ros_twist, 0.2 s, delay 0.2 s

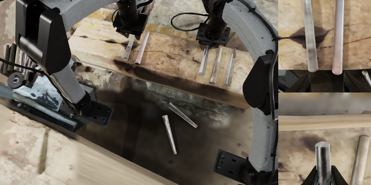R 390 -52 192, 1 -4 -100, 8 -100 4, 16. L 310 219 252, -3 -1 -100, 8 -100 1, 41. Camera -10 5 862, 20 18 -96, 36 -93 -10

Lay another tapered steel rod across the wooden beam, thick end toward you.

right_twist: {linear: {x: 0.001, y: 0.001, z: -0.004}, angular: {x: 0.00, y: -0.02, z: 0.00}}
right_gripper: {position: 0.000}
left_twist: {linear: {x: 0.000, y: 0.000, z: 0.000}, angular: {x: 0.00, y: 0.00, z: 0.00}}
left_gripper: {position: 0.041}
